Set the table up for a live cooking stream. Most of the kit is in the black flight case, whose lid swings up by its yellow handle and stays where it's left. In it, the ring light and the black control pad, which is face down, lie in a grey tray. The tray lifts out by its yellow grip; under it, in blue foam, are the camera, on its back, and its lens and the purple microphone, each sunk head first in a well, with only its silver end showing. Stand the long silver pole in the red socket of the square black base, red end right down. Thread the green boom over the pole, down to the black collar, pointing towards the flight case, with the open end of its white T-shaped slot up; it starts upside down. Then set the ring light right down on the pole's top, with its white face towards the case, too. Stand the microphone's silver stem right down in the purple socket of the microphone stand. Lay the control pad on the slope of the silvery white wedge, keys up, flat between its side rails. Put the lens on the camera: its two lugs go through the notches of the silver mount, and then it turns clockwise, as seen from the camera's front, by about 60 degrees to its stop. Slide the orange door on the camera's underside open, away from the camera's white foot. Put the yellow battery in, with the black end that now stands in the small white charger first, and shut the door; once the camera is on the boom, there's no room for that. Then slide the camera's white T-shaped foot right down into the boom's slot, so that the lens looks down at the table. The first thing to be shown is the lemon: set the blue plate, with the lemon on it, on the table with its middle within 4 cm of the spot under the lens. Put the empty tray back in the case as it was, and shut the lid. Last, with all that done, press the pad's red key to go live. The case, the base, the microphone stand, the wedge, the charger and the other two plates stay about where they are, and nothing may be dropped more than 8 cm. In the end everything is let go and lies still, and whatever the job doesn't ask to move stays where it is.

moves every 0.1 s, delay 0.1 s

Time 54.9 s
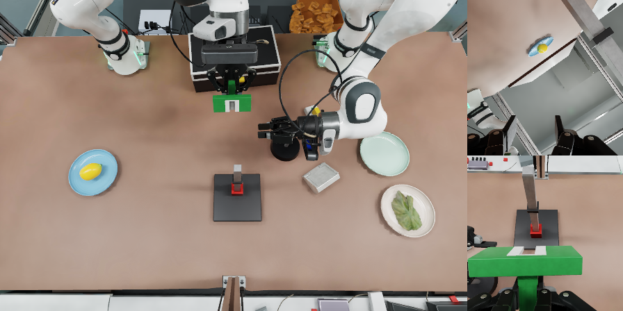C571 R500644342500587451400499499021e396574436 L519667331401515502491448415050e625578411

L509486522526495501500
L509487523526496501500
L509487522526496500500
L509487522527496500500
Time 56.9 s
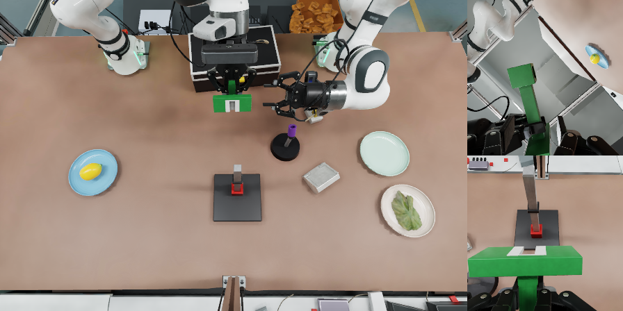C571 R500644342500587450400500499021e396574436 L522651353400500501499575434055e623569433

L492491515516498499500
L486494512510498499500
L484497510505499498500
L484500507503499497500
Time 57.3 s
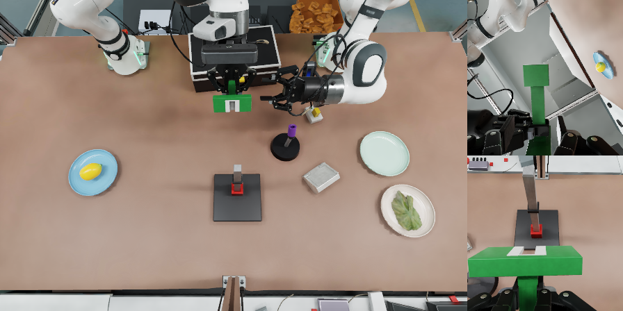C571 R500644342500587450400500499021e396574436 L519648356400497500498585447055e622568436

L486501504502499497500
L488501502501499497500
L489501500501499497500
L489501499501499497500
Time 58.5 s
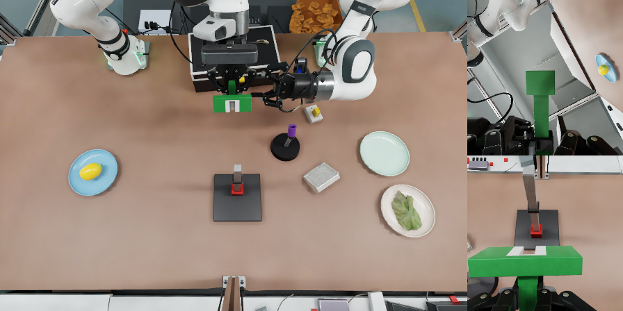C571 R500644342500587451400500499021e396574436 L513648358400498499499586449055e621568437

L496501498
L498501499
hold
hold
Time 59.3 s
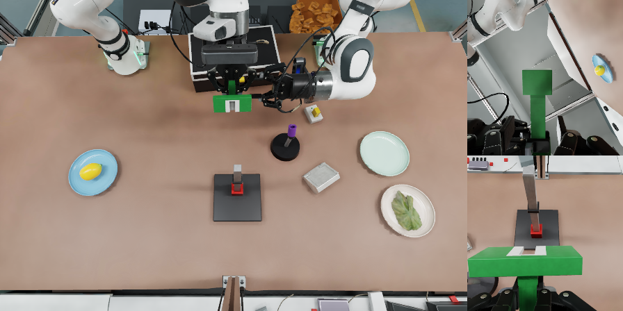C571 R500644342500587451400500499021e396574436 L512648357400500498501587450055e621568437

hold
hold
L487499500501498502500
L477499499501496503500
L470501499501495504500
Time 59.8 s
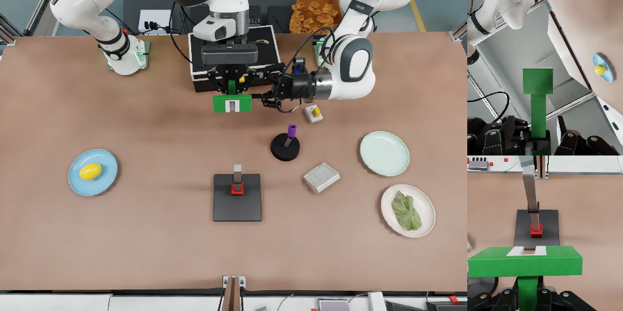C571 R500644342500587451400500499021e396574436 L511648357400499497501587451055e620568437

L473503500500496503500
L476503498498497502500
L480503495
L482502494
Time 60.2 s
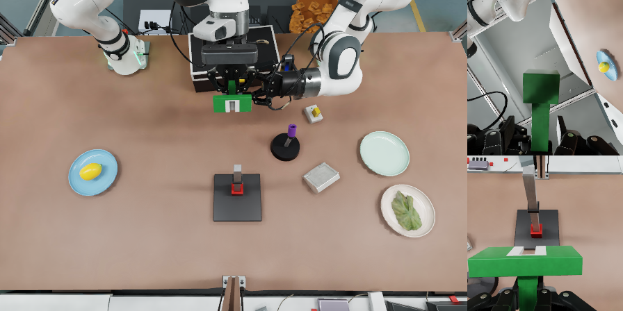C571 R500644342500587451400500499021e396574436 L503647358400497493500588453055e619568436

L484502494
L485502495
L486502495
L486502495
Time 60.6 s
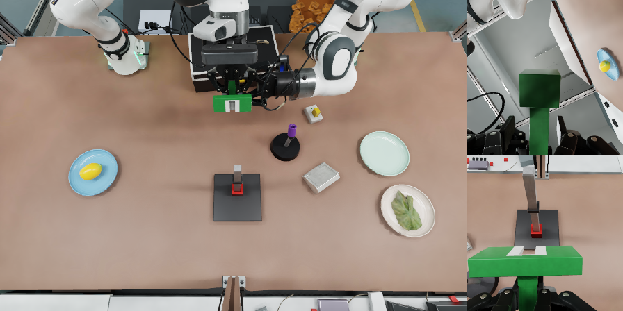C571 R500644342500587451400500499021e396574436 L500647357400496492501588453055e618569434

L486502496
L488502496
L491503497
L494503497
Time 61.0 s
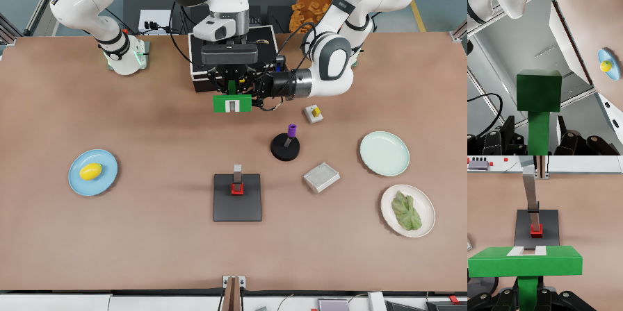C571 R500644342500587451400500499021e396574436 L497647357400496492500588453055e618569433

L496502497
L496502497
L496502497
L497502497
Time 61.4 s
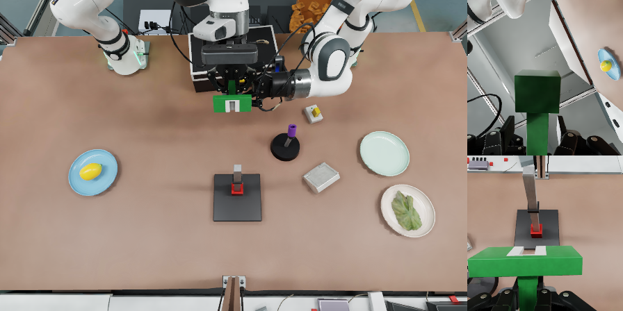C571 R500644342500587451400500499021e396574436 L496647357400496492501588452055e618570432

L498501497
L500500497
L501500498
L502499499
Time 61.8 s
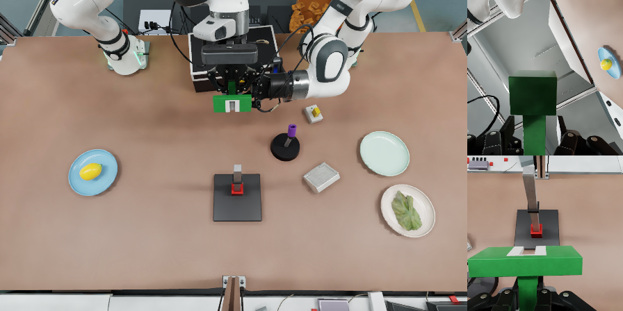C571 R500644342500587451400500499021e396574436 L495648356400496492500587451055e618570430

L502499500
hold
hold
hold
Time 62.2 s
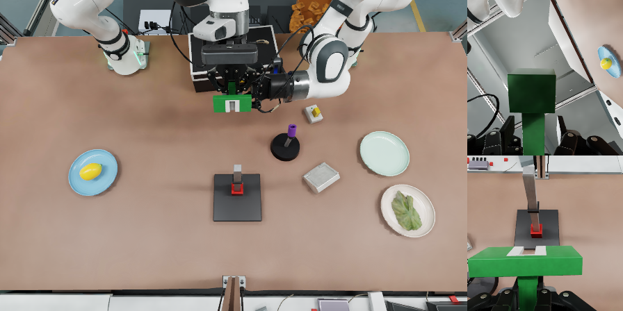C571 R500644342500587451400500499021e396574436 L495648356400496492500587451055e618570430

hold
L501500501500500500460
L501500501500500500460
L501500501500500500460
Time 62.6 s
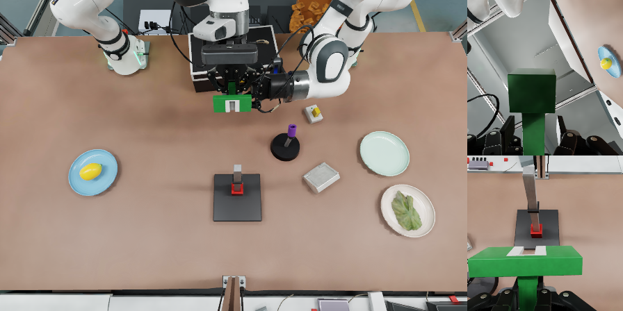C571 R500644342500587451400500499021e396574436 L495648356400496492500587451038e618570430

L501500501500500500462
L501500501500500500475
L501500501500500500475
L501500501500500500475
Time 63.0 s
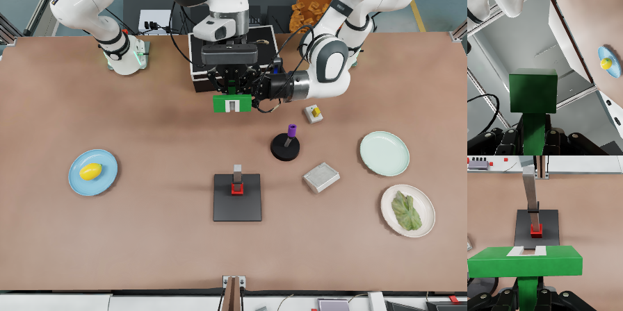C571 R500644342500587451400500499021e396574436 L495648356400496492500587451025e618570430

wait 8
R500500500500500500518
R500500500500500500518
R500500500500500500518
R500501500500500500509
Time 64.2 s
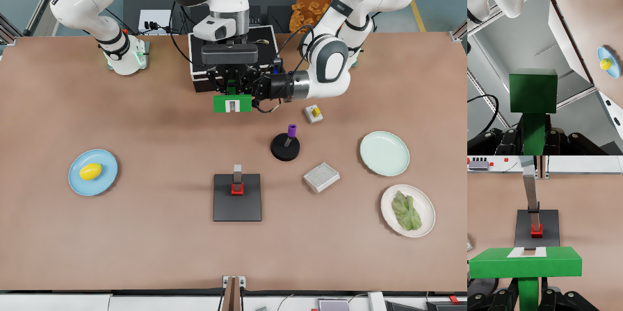C571 R501644342500587450400500499034e396574436 L496648356400496492501587451025e618570430

R499503501 L499495499
R498504501 L499494498
R498504501 L499494498
R498504501 L499495498
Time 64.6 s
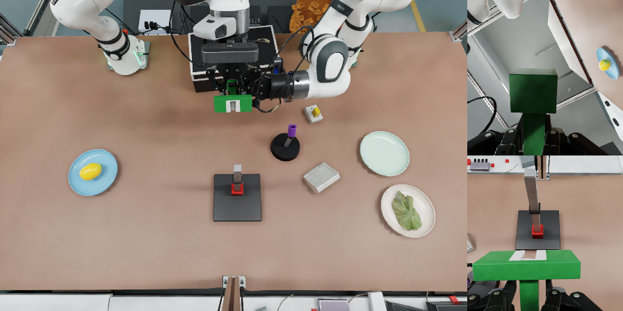C571 R501643342501587450400500499039e396574436 L496649356400496492501587451025e618570430

R498503501 L499496498
R498502501 L499498499
R498501501 L499498499
R498501501
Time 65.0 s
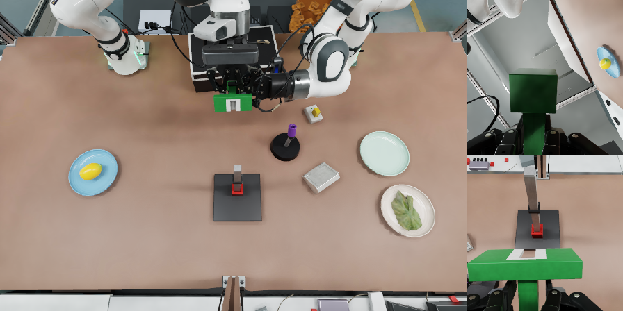C571 R501644342500587451400500499039e397574436 L496648356400496492501587450025e618570431

hold
hold
hold
hold
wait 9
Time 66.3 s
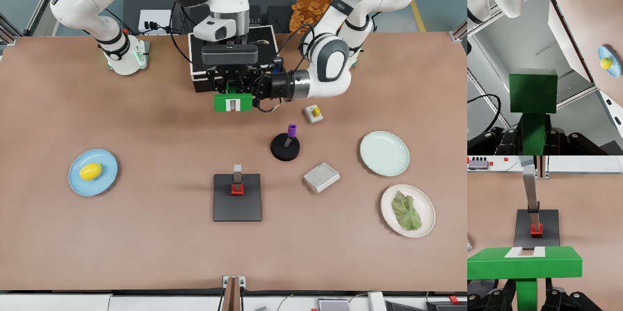C571 R500644342500587451400500499039e396574436 L496647356400496492500587450025e618570431

hold
hold
R499487507 L500506497
R498474514 L500511494
R497467519 L500514493
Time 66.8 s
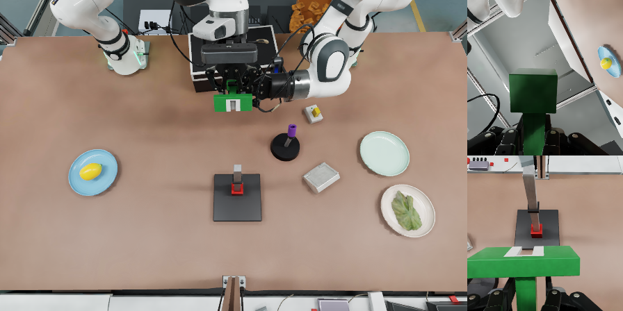C571 R500643342501587450400500499039e396574436 L496648356400496492501587451025e618570430

R483468521 L504514493
R469473519 L507512495
R468483514 L507509498
R460491511502500503500 L511507501497502499490
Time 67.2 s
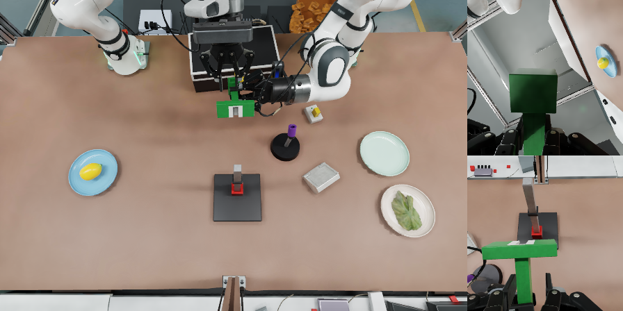C571 R497633347502586449400502500039e391571440 L497651353401495490500588453025e618571427

R454496507502500503500 L514505504497503499490
R451498505502499503500 L516505506496503498490
R448497504 L517505507495503498490
R449495505 L517505508494502498490
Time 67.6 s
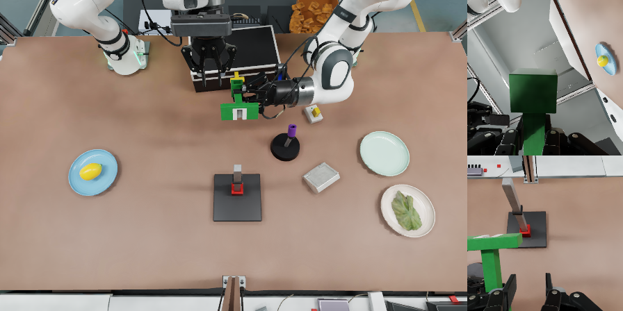C571 R485631348500587450400500501039e382568446 L500651352401494490500588453025e619571426

R452495505 L516504509493502497490
R452495505 L513502507488502497490
R452495505 L511500506484503496490
R454495505 L509498504482503496490
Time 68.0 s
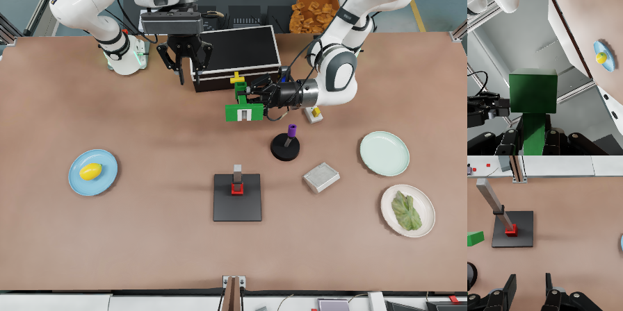C571 R470630349499587451400500501039e373566452 L503652351401494490500586449025e620571426

R468496504 L506496501478502496490
R483496503 L504494497474502497490
R495498502 L501492494471502497490
L500493492469502496490
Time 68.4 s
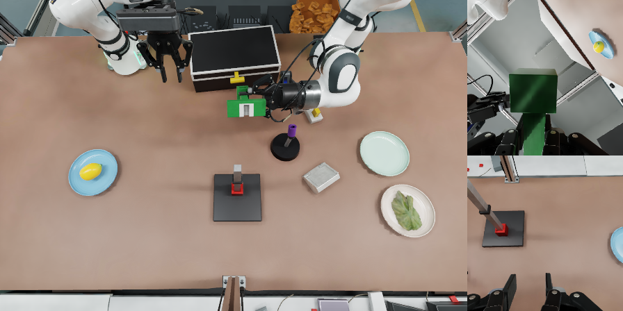C571 R460629350500587451400500501039e365566458 L504650349401493491501574433025e620571426

R503499498 L499494491469502496490
R503498498 L498496490469502496490
R503497498 L497498489470502497490
R502497498 L496499489470502497490
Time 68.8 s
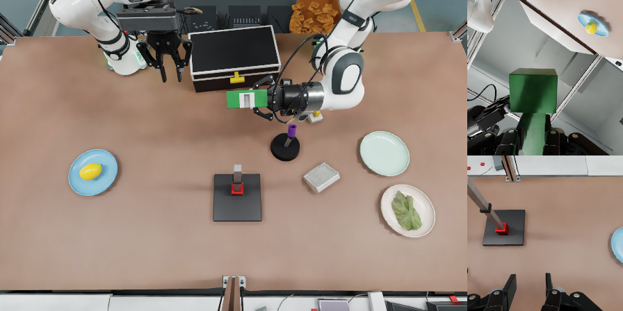C571 R460629351500587451400500500039e365566458 L505646345401493492503551414025e620571425

R502498498 L496500488470502497490
R502498499 L495500488470502497490
R503498499 L495500487470502496490
R502498499 L494500488470502496490
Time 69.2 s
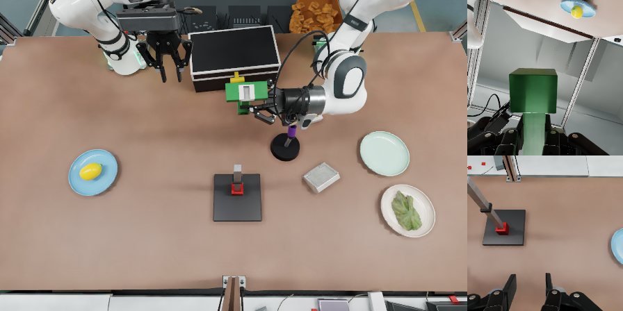C571 R460629351500587451400500499039e365566459 L504644341401492494504525403025e621572423

R502499498 L494500488470502496490
L493501488470502496490
L493501487470502496490
L492502487470502496490
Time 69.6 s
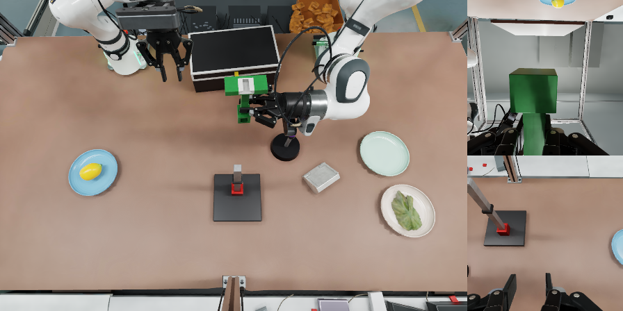C571 R460628350501587450400500499039e365566459 L504641336400492496504493400025e621574420

L492502487470501496490
L492502486470501496490
L492502486470501495490
L492502486469501495490
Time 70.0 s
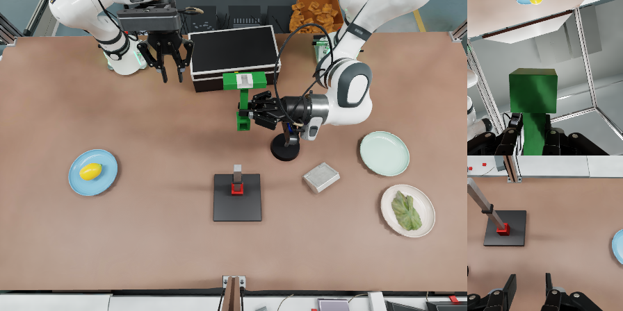C571 R461629350500587451400500499039e366566458 L503639333400491498505469405025e621575418

R499499501 L492503485469501495490
R498499501 L492503485470500495490
R498500501 L492504485470500495490
R498500502 L492504485470500495490
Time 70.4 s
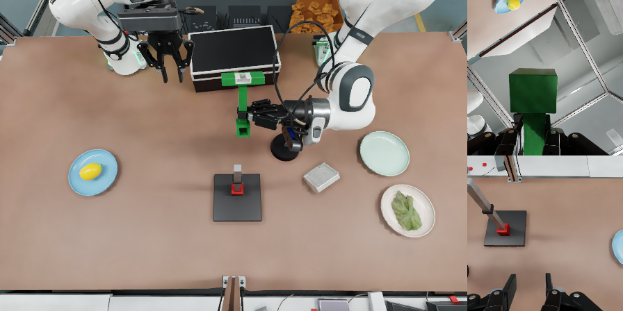C571 R461629350500587451400500499039e366566458 L503637328400492500505443418025e621576416

R498500501 L492503485470500495490
L492503484470500495490
L492503484469500495490
L492503483469500495490
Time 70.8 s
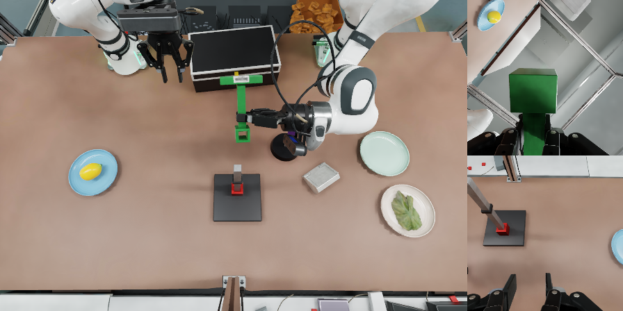C571 R461629350500587451400500499039e366566458 L502635324400493501505422437025e620577414

L492503483470500495490
L492503483470500495490
L492503483470500495490
L492503483469500495490
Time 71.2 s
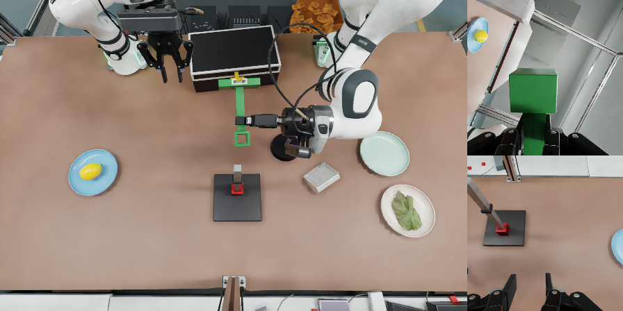C571 R461629350500587451400500499039e366566458 L501632320400495501504408462025e620578411

L492504481471500495490
L493506480472500495490
L493511476480500495490
L494515475486500496490
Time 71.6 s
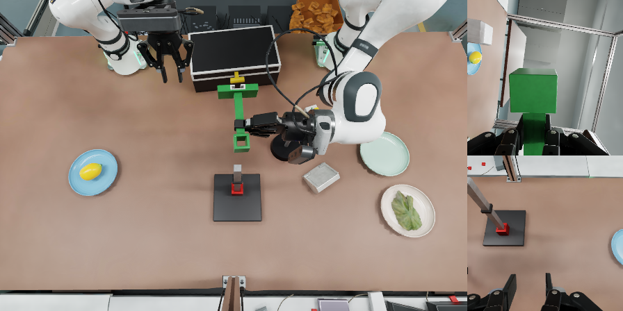C571 R461629350500587451400500499039e366566458 L500631316400497502503401488025e619580409

L494517476491500496490
L493518478493500497490
L493517481494500496490
L493515484495500496490
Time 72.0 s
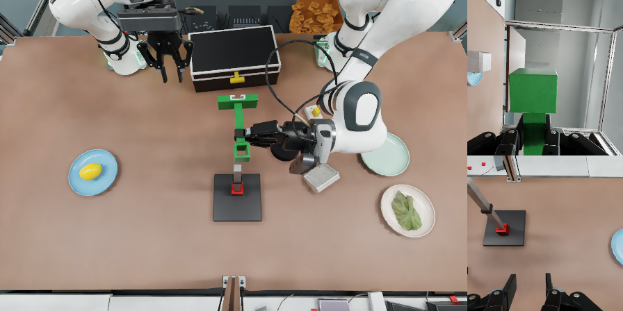C571 R460629350500587451400500499039e366566458 L500633309400497502503400495025e619584404

L494513486495500496490
L494512487495500496490
L494512488495500496490
L494512489495500496490
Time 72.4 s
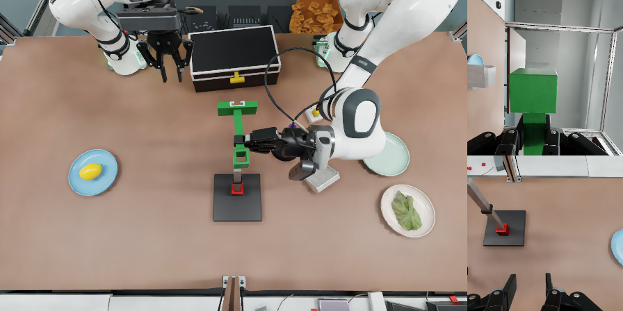C571 R460628350500587451400500499039e366566458 L500634306400497502502400496025e618586402

L495512491496500497490
L495511493496500497490
L495510495496500496490
L495509497496500496490
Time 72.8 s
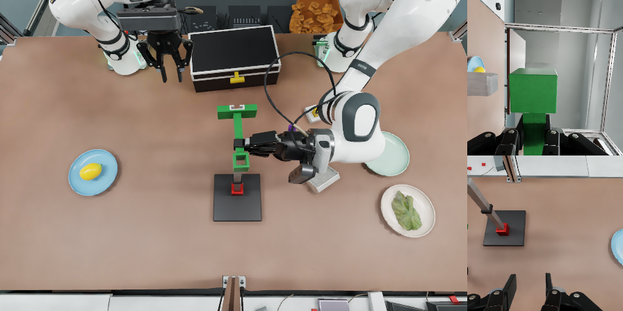C571 R460628350500587451400500499039e366566458 L500635305400497502503400496025e618587400

L495509498496500496490
L495509498496500496490
L496508498497499497490
L497505498
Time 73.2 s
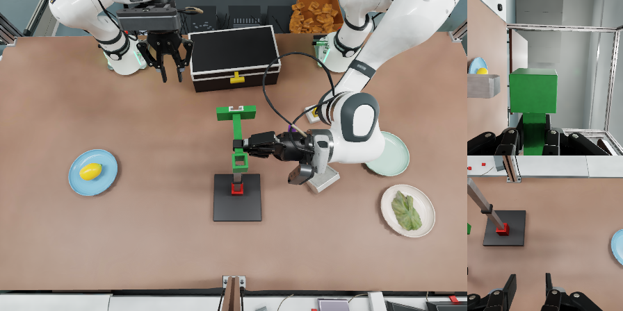C571 R460628350500587451400500499039e366566458 L499636304400500502500400498025e618588400

L499503498
hold
hold
hold
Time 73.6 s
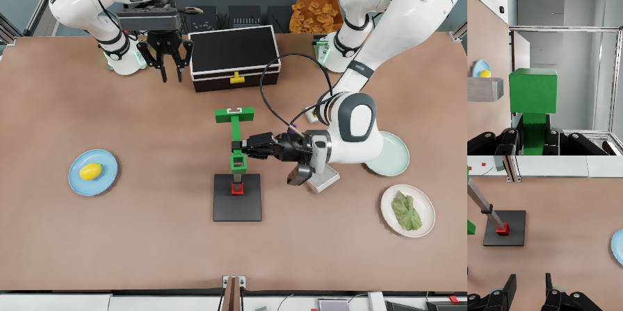C571 R460628350500587451400500499039e366566458 L499637304400501502499400500025e617588400

hold
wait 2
L500502502500502500490
L500505502500503500490
L500508503500504500490
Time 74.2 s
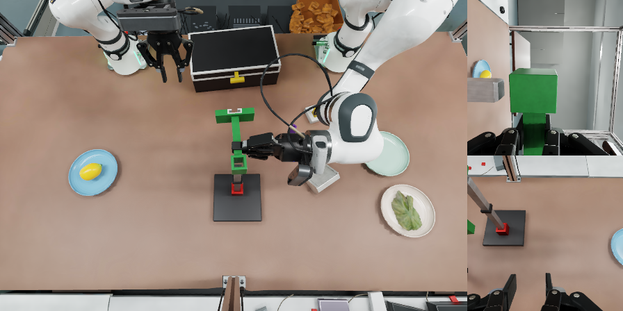C571 R460629350500587451400499499039e366566458 L499638304400501502499400500025e617588400

L500508503501505500490
L500505503501504501490
L500501502501503501490
L500498502501503502490
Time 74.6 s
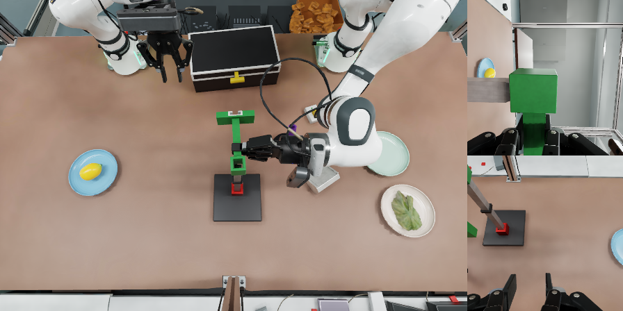C571 R460629350500587451400499499039e366566458 L499641304400503504497400501025e617589398

L500496503501502502490
L500496504501502502490
L500496504
L501497503
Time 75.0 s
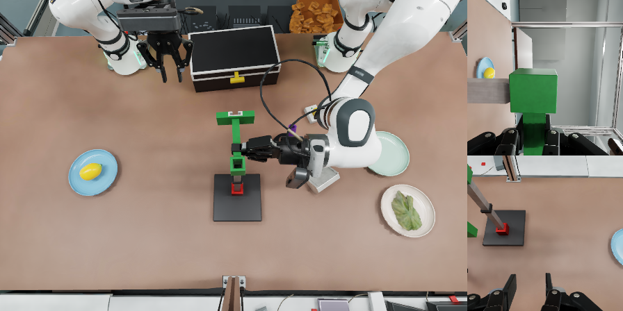C571 R460629350500587451400499499039e366566458 L498641304400502505498400501025e617590398

L501498501
hold
hold
hold
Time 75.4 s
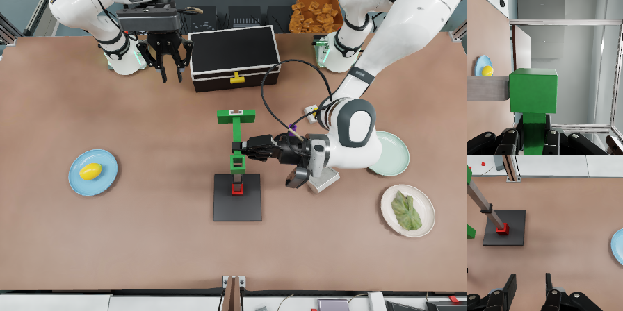C571 R460629350500587451400500499039e366566458 L499640305400501506499400501025e617590398

hold
L500501500
L500503500
L500505500
L500507500
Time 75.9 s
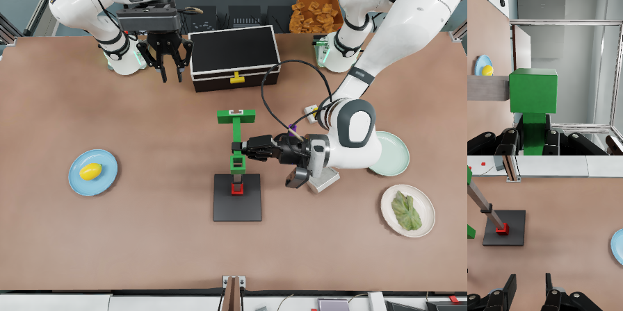C571 R460629350500587451400499499039e366566458 L499641305400501506499400500025e617590397

L500507500
L500507500
L500505500
L500503500
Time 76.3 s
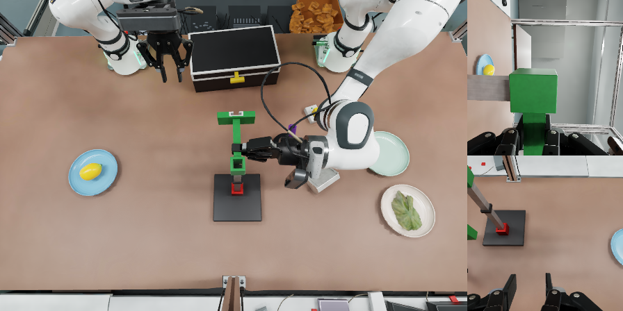C571 R460629350500587451400499499039e366566458 L499643305400501506499400499025e617591397

hold
hold
hold
hold
L500514500
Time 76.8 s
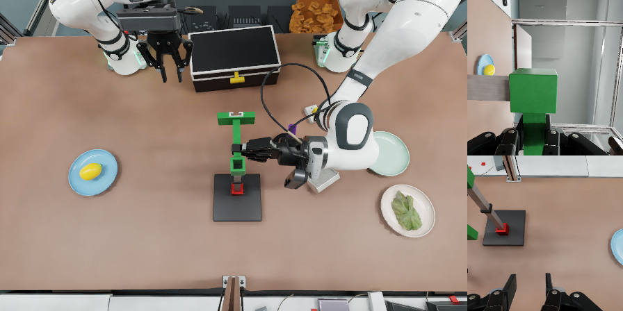C571 R460629350500587451400499499039e366566458 L499643305400501506499400499025e617591396

L500528500
L500540500
L500548500
L499535500
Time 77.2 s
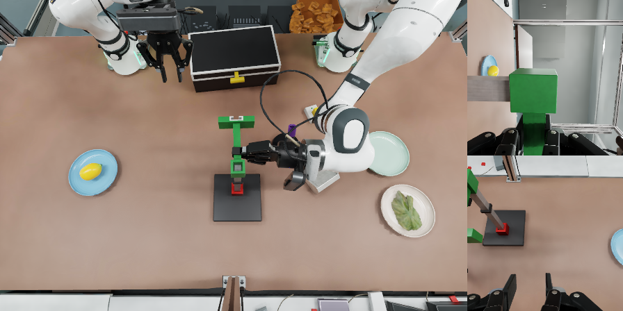C571 R460629350500587451400499499039e366566458 L499651304400502506498400500025e617594394

L499530500
L499524499
L499522499
L499516499
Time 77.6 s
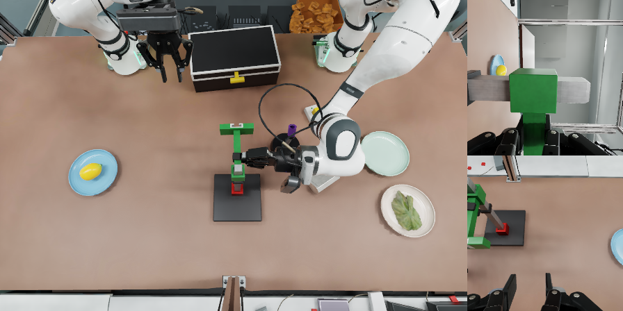C571 R460629350500587451400499499039e366566458 L499662305400502506498400500025e616599390

L498514499
L498512499
L498511499
L499510499
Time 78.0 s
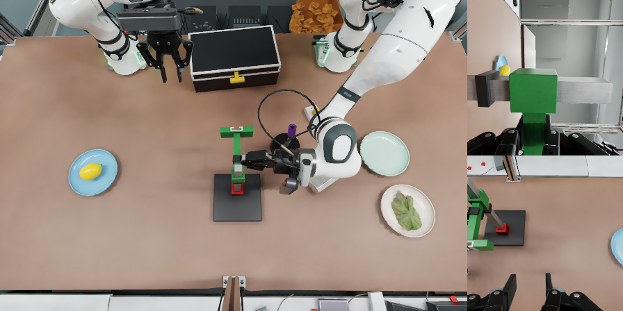C571 R460629350500587451400499499039e366566458 L499667305400502506498400500025e616601389

L499510499
L499509499
L498509500
L498508500
